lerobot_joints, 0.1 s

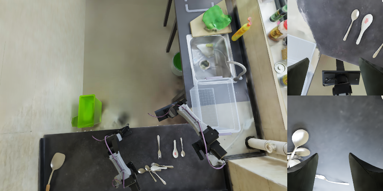R joints 2 90 67 -68 8 81, 261 -209 87, 0 -15 -99, -98 -19 3, 54. L joints 12 86 110 -87 5 9, 278 280 296, 47 0 -88, 3 -100 1, 87. Camera -5 -1 1348, -16 7 -99, 41 91 0
{"right_j1.pos": 2.1, "right_j2.pos": 89.7, "right_j3.pos": 67.2, "right_j4.pos": -67.9, "right_j5.pos": 8.2, "right_j6.pos": 81.5, "right_grip.pos": 62, "left_j1.pos": 11.7, "left_j2.pos": 85.9, "left_j3.pos": 110.0, "left_j4.pos": -86.5, "left_j5.pos": 5.4, "left_j6.pos": 9.1, "left_grip.pos": 100}

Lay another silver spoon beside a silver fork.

{"right_j1.pos": 5.7, "right_j2.pos": 97.6, "right_j3.pos": 76.6, "right_j4.pos": -71.6, "right_j5.pos": 10.7, "right_j6.pos": 99.8, "right_grip.pos": 63, "left_j1.pos": 11.7, "left_j2.pos": 85.9, "left_j3.pos": 110.0, "left_j4.pos": -86.5, "left_j5.pos": 5.4, "left_j6.pos": 9.1, "left_grip.pos": 100}
